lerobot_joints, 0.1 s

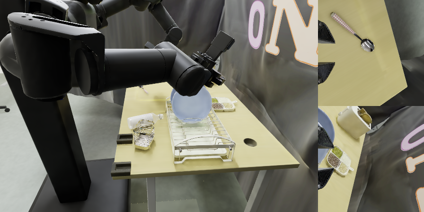R joints -74 -78 80 -110 -101 19 13, 545 -174 350, 57 74 -36, 63 -68 -38, 32. L joints 64 156 23 -83 -30 -71 -44, 336 423 173, -27 60 -75, 52 75 42, 32. Camera 269 -828 614, 7 86 -50, 100 -8 0
{"right_j1.pos": -74.4, "right_j2.pos": -77.9, "right_j3.pos": 79.7, "right_j4.pos": -110.5, "right_j5.pos": -100.9, "right_j6.pos": 18.8, "right_j7.pos": 12.6, "right_grip.pos": 30, "left_j1.pos": 64.0, "left_j2.pos": 155.8, "left_j3.pos": 22.9, "left_j4.pos": -82.7, "left_j5.pos": -30.4, "left_j6.pos": -70.7, "left_j7.pos": -43.6, "left_grip.pos": 30}

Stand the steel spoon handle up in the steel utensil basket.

{"right_j1.pos": -74.4, "right_j2.pos": -77.9, "right_j3.pos": 79.7, "right_j4.pos": -110.5, "right_j5.pos": -100.9, "right_j6.pos": 18.8, "right_j7.pos": 12.6, "right_grip.pos": 30, "left_j1.pos": 66.8, "left_j2.pos": 157.4, "left_j3.pos": 23.6, "left_j4.pos": -87.2, "left_j5.pos": -43.7, "left_j6.pos": -70.0, "left_j7.pos": -32.7, "left_grip.pos": 31}
